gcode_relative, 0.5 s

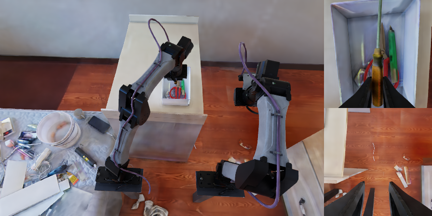R 275 -279 463, 48 -1 -88, -1 -100 1, 32. L 430 -16 405, 34 -8 -94, -3 -100 8, 13. Camera -163 28 1071, 53 2 -85, 4 -100 0

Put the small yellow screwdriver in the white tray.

T1 G91 G1 X0.0 Y0.0 Z0.0 A0.0 B0.0 C0.0 S32.3
T2 G91 G1 X2.3 Y-3.3 Z-40.3 A2.2 B3.5 C-0.8 S0.0
